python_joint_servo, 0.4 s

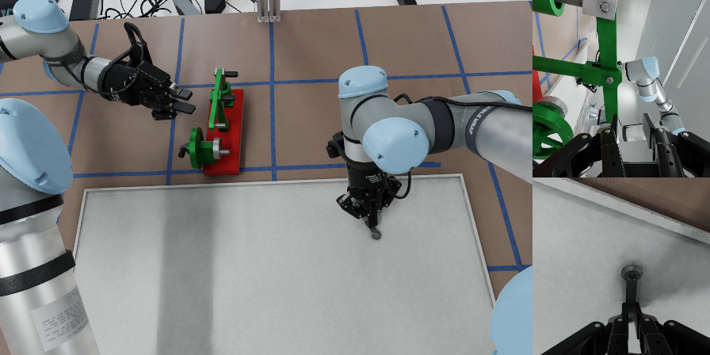R joints 99 -65 106 -103 -96 -10, 413 -200 25, -47 -17 -86, 35 -94 0, 10. L joints -77 -147 -55 -163 36 84, 617 162 177, -38 -92 7, 20 -1 98, 33. Camera 176 -4 792, 41 2 -91, -2 -100 -4
right.servo_j([1.723, -1.130, 1.851, -1.799, -1.669, -0.169])
right.gripper.move(0.010)
left.servo_j([-1.341, -2.557, -0.968, -2.846, 0.633, 1.460])
left.gripper.move(0.033)

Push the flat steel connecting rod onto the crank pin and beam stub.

right.servo_j([1.723, -1.150, 1.842, -1.773, -1.667, -0.170])
right.gripper.move(0.000)
